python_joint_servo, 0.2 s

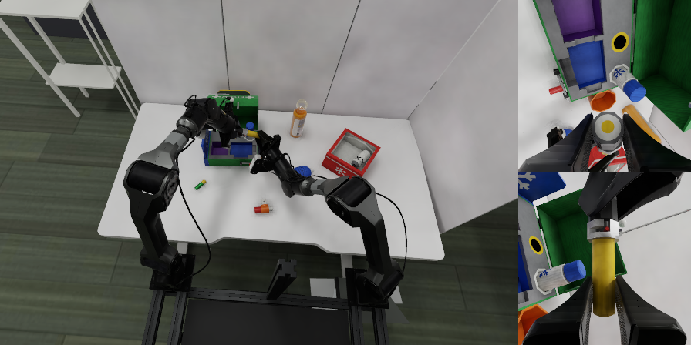R joints 44 129 -67 12 -58 -77, 440 70 160, 82 57 1, 19 -28 94, 21. L joints -14 105 -88 -17 51 -92, 436 151 184, 35 -33 -88, 93 1 37, 27. Camera -136 40 961, 48 2 -88, 8 -100 2
right.servo_j([0.760, 2.253, -1.173, 0.210, -1.005, -1.340])
right.gripper.move(0.021)
left.servo_j([-0.239, 1.837, -1.531, -0.289, 0.897, -1.610])
left.gripper.move(0.027)

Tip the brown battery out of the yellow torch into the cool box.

right.servo_j([0.762, 2.257, -1.163, 0.211, -1.032, -1.348])
right.gripper.move(0.000)
left.servo_j([-0.237, 1.840, -1.541, -0.280, 0.918, -1.627])
left.gripper.move(0.000)
